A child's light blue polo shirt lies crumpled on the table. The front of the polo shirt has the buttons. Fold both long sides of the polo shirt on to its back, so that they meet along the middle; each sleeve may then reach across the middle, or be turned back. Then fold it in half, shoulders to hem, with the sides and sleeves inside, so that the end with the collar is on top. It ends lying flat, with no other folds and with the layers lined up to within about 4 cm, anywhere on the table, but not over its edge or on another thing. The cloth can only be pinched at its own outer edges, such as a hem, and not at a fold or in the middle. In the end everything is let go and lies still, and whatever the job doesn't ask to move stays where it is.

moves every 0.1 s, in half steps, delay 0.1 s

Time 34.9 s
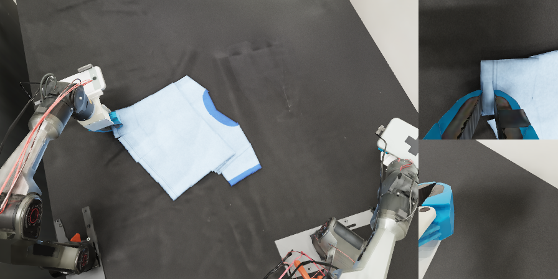C571 R621718320547570554577497437000 L429731339501599517595494532010

L490514485493502504500
L492510486495502503500
L496506489
L497506490
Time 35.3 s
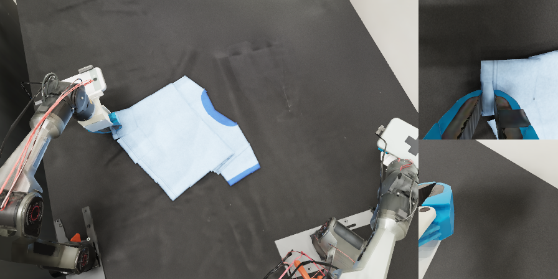C571 R621718320547570554577497437000 L428733339499599515595496531010

L498506492
L499504494
L500502496
hold
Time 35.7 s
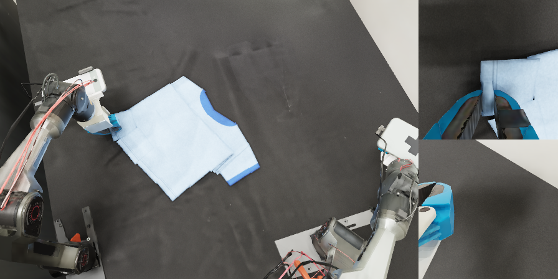C571 R621718320547570554577497437000 L428733338499599514595497531010

hold
hold
hold
L501500502500500500514
L501500502500500500513
